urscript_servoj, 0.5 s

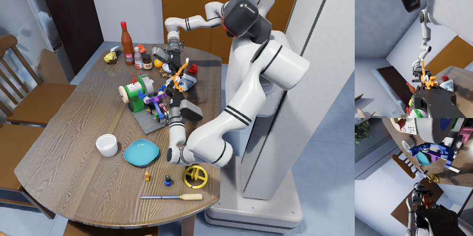R joints 36 86 -114 -50 -40 -93 208, 284 -60 268, -20 96 -19, -67 -28 -69, 32. L joints -29 -93 160 60 159 -70 199, 286 -11 247, 19 -96 18, -67 -26 -69, 23. Camera 158 725 807, 11 -70 -71, -99 -15 -1
servoj([0.6263, 1.5043, -1.9811, -0.8717, -0.7067, -1.6228, 3.6254]) # right
rq_move(129) # right
servoj([-0.5014, -1.6151, 2.7934, 1.0396, 2.7830, -1.2304, 3.4707]) # left
rq_move(162) # left

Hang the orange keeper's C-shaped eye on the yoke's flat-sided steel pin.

servoj([0.6200, 1.5150, -1.9851, -0.9001, -0.7115, -1.5954, 3.6358]) # right
rq_move(131) # right
rq_move(255) # left
